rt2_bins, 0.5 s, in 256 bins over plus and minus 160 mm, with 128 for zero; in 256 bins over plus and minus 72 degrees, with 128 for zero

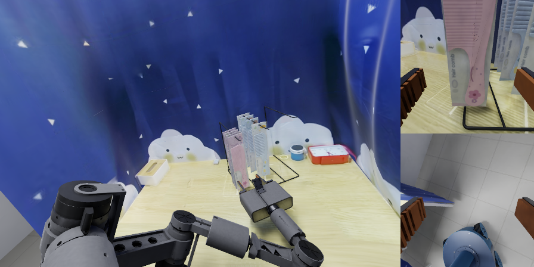R 314 -486 417, 56 1 -83, -44 -85 -30, 68. L 544 460 112, 35 94 0, 94 -35 0, 68. Base. Head 56 32. Camera 161 33 596, 44 80 -40, 79 -56 -24

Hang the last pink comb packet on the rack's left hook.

0 128 128 128 128 128 128 0 126 122 128 128 128 128 0 128 128 128 128 128
